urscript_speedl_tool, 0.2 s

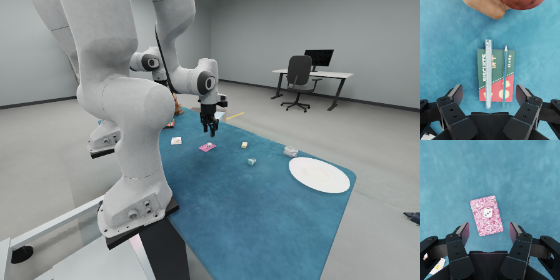R -6 356 724, 1 100 0, 53 0 -85, 58. L -316 306 1054, -1 100 -1, 100 1 8, 76. Camera 450, 0 49 87, 100 0 0

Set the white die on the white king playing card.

speedl(in_tool([0.000, 0.002, 0.047, 0.02, 0.00, 0.07]), a=5) # right
rq_move(81) # right
speedl(in_tool([0.006, 0.007, -0.141, -0.01, 0.01, 0.00]), a=5) # left
rq_move(0) # left
